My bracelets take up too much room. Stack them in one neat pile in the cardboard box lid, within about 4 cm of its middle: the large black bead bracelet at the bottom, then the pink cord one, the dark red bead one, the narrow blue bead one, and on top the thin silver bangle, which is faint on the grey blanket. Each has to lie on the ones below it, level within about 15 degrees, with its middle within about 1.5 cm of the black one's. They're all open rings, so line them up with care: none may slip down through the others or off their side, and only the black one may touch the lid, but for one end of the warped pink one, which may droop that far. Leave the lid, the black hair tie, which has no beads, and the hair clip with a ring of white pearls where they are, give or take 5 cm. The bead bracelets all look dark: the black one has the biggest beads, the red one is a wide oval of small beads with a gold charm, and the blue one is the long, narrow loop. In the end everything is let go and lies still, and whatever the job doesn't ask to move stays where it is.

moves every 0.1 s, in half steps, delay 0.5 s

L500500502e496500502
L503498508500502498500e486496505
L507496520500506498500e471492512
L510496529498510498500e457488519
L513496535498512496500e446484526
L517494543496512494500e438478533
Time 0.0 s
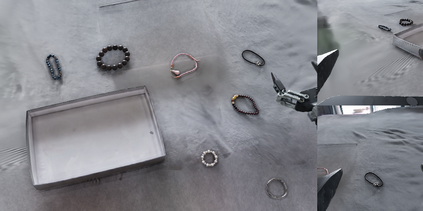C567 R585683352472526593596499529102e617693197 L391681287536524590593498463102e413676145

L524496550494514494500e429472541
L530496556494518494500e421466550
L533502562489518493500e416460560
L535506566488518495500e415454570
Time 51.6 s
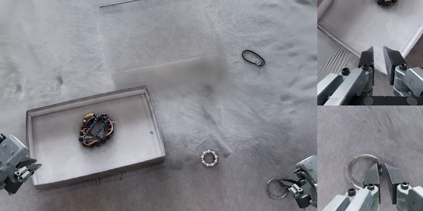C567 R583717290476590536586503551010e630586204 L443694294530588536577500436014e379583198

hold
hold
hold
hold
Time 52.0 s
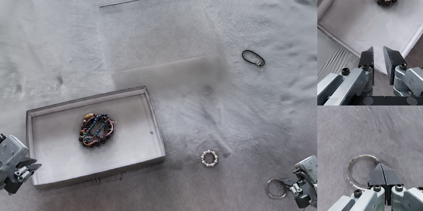C567 R583717290475590536586503551002e629586204 L443694294530588536577500436014e379583198

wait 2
R502482500
R502462500
R487436509502496500500
R469420514504492500500
R432428527506490500500
R400442535506490502500e494484534
R376464537506488504500e503490576
R376486535504486500500
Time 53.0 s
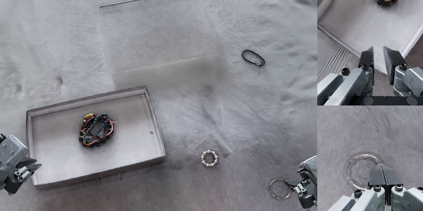C567 R584713289476590535586503551002e627583203 L443694294530588536577500436014e379583198

R370494529502486502500
R368492534502486502500e468478637
R370494531502486502500e430448643
R374496535504486500500
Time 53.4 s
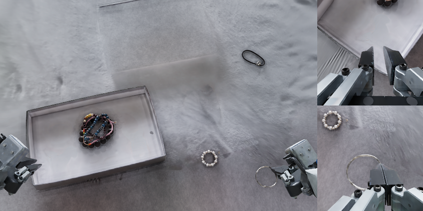C567 R570700295474589537584502555002e625579205 L443694294530588536577500436014e379583198

R374496533504488500500
R374494535504488500500
R372492535502488502500
R372490539504488502500
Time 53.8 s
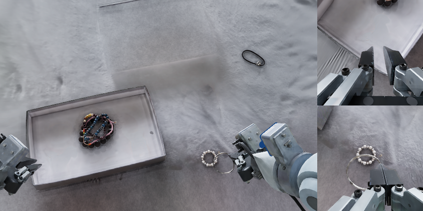C567 R545699302471589536580502560002e623579228 L443694294530588536577500436014e379583198

R375490541504488502500
R374492539504490502500
R374492539504490502500
R374492537504490502500
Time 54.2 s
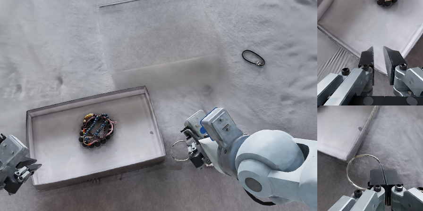C567 R521698309469588536575500566002e604572252 L443694294530588536577500436014e379583198

R390494534502492502500e442536556
R402498531502492504500e462548555
R429510519502494504500
R453518509
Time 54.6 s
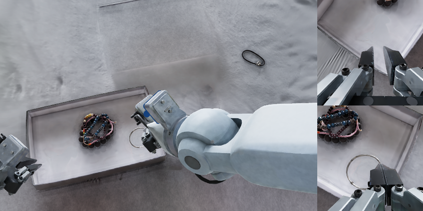C567 R497697317467588535570498571002e585571268 L443694294530588536577500436014e379583198

R478512504e502532524
R488500503e515524515
R492496497
R494496498
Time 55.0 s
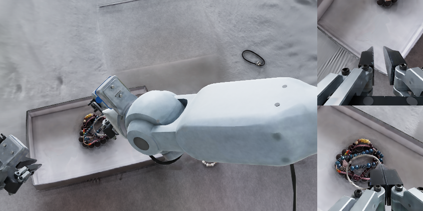C567 R477698323464587535566498575002e573577278 L443694294530588536577500436014e379583198

R496496498
R496496498
R496498498
hold
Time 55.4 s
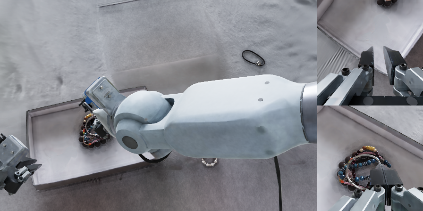C567 R473700324464587535566497575002e571581282 L443694294530588536577500436014e379583198

hold
R498504500
R496510498
R496514496500498502500e517534519
R500516498e524540522
R500516496
R500512496
R500508498e513524511
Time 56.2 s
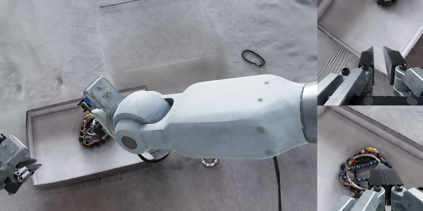C567 R472700324463586535566498575002e571582283 L443694294530588536577500436014e379583198

R500506500500500500510e513522509
R500504496498500500510
R500502498498500500507
hold
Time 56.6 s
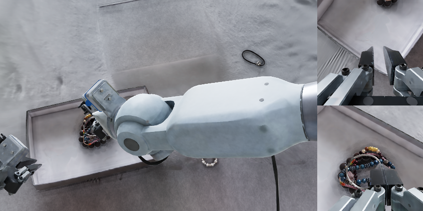C567 R472702324462586535565498576002e574587286 L443694294530588536577500436014e379583198

hold
hold
hold
hold
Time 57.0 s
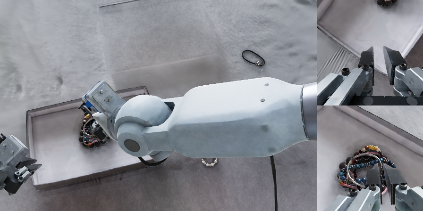C567 R472703324462586535565498576009e575590287 L443694294530588536577500436014e379583198

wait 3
R500480500
R502462500
R510436493502500500530
R521424482502500500530
R538432465504498500520
R553446454502498500505
R549468454
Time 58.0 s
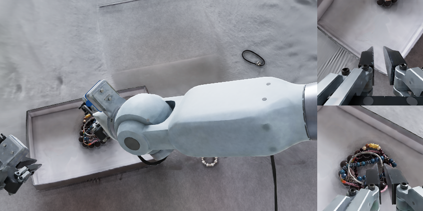C567 R472702324463586533565499576010e576589286 L443694294530588536577500436014e379583198

R538476465
R521490478e514480475
R508496493e497484488
hold
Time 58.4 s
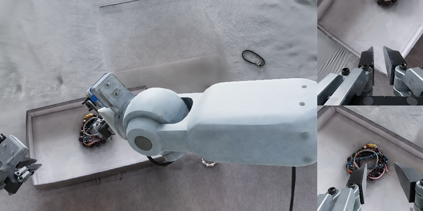C567 R478689319462586534565499576039e584582278 L443694294530588536577500436014e379583198

hold
hold
hold
hold
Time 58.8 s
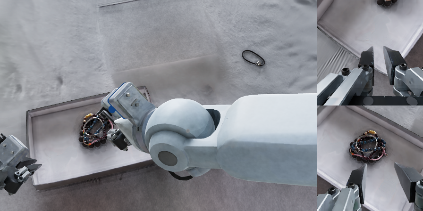C567 R484684314462586534565499576039e591578272 L443694294530588536577500436014e379583198

hold
hold
hold
hold
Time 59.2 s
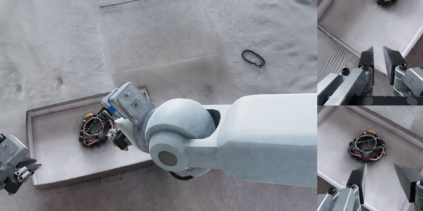C567 R484684314462586534565499576039e591578272 L443694294530588536577500436014e379583198

hold
hold
hold
hold
